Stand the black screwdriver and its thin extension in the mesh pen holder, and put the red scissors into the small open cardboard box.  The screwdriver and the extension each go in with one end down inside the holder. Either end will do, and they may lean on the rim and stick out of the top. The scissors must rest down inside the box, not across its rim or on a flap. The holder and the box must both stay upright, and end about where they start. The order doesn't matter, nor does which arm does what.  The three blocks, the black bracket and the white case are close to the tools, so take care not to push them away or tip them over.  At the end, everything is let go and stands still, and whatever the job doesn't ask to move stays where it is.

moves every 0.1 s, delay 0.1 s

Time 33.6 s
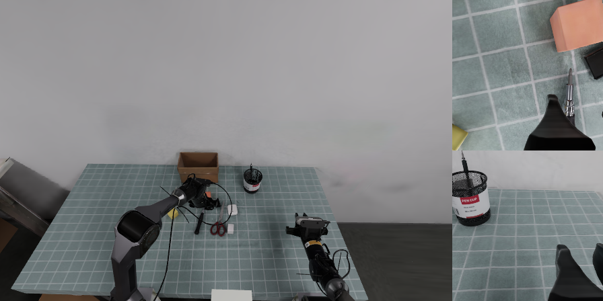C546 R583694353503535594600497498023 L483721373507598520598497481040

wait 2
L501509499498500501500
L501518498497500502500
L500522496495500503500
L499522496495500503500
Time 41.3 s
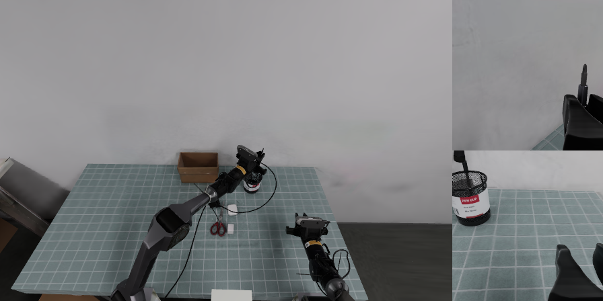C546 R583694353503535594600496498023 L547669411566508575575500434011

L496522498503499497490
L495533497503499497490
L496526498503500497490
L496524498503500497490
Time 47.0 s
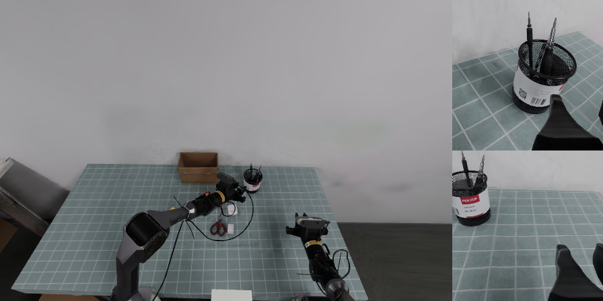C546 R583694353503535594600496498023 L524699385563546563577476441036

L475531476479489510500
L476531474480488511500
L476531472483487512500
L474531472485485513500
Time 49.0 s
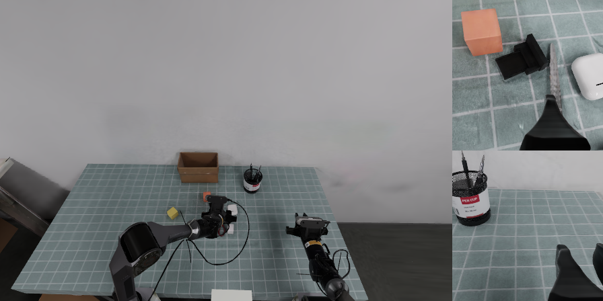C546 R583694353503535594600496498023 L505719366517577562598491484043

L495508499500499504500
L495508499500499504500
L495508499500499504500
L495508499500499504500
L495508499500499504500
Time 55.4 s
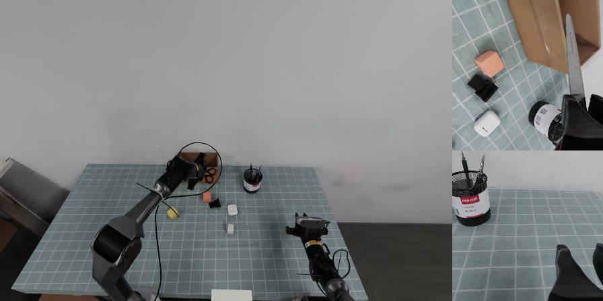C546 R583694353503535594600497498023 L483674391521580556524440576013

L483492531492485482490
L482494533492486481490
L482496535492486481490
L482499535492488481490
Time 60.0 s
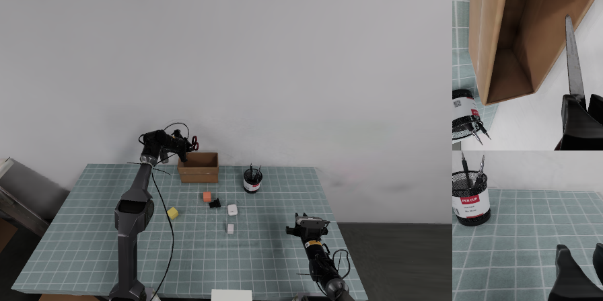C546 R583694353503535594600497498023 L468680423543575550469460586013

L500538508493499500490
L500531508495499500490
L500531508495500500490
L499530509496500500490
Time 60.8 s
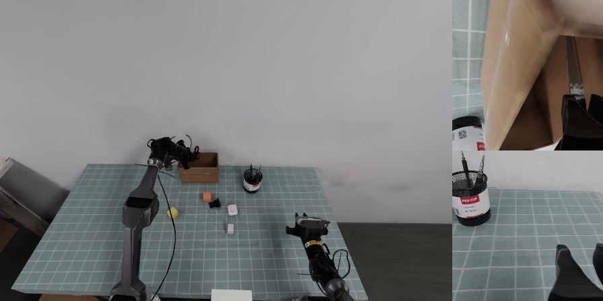C546 R583694353503535594600497498023 L468700426542581541469470590013

L500514505
L500507503
L500502503500500500514
L500500502501500500514
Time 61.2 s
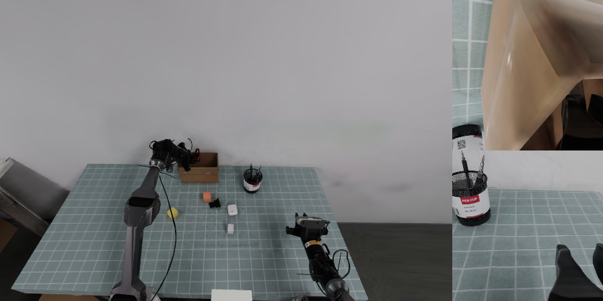C546 R583694353503535594600497498023 L468703427542581540469471591015

L500501502500500500511
L500503500
L500503500
L500504499
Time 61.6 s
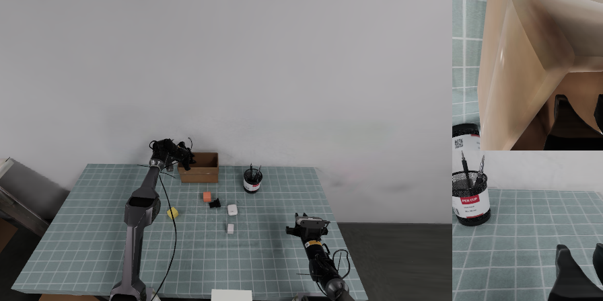C546 R583694353503535594600497498023 L468702428542581541469470590026

L500504499
L500504499
L500504499
L500494497500500500500
L500485495501500500500
L500470492503500500500
L499459489505500500500
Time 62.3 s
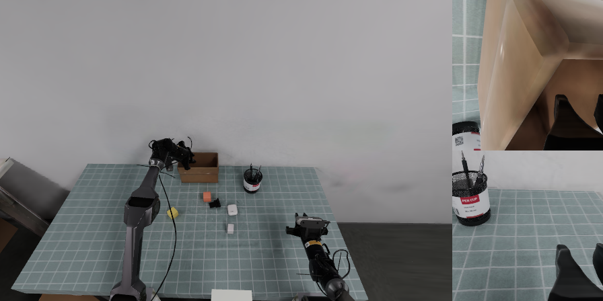C546 R583694353503535594600497498023 L468698427542580543469468590026

L499450487507500500500
L499447485508500500500
L499442485509500500500
L499439485510500499500
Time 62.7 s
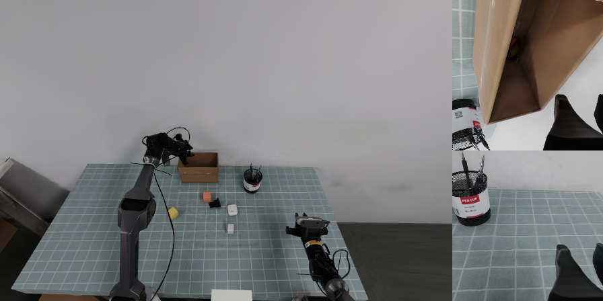C546 R583694353503535594600497498023 L467679424543575551469459586026

L499459489507500500500
L500480493
L500496497
L499503498
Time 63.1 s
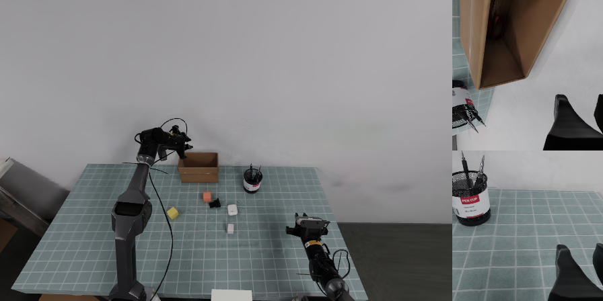C546 R583694353503535594600497498023 L467668421543570556469453583026

L499503499
L499504499
L499504498
L499503498
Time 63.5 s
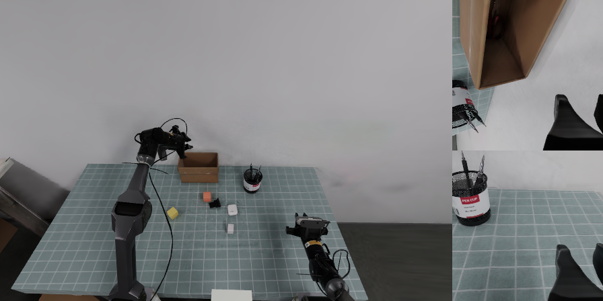C546 R583694353503535594600497498023 L467668421543570556469453583026

L499504499
L499504499
L499503498
L499503499
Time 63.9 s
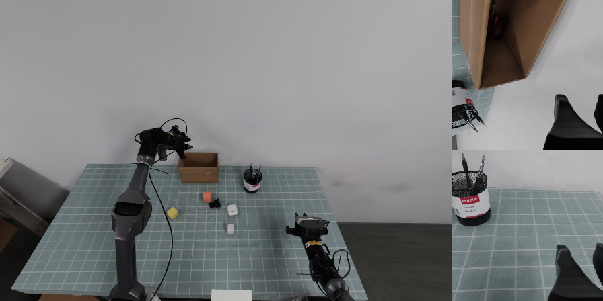C546 R583694353503535594600497498023 L467668421543570556469453583026

L499503498
L499503498
L499503499
L500504499
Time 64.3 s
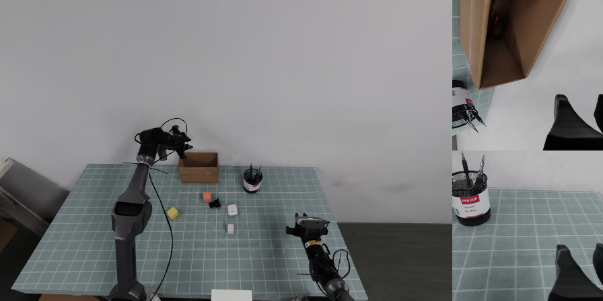C546 R583694353503535594600497498023 L467668421543570556469453583026

L500503498
L499503498
L499503499
L499504499
L499503499
L499503499
L499503498
L499503498
L499504499
L499503499
L499503499
L499503499
L499504499
L499503498
L499503499
L499503499
L499503499
L499503499
L500503499
done
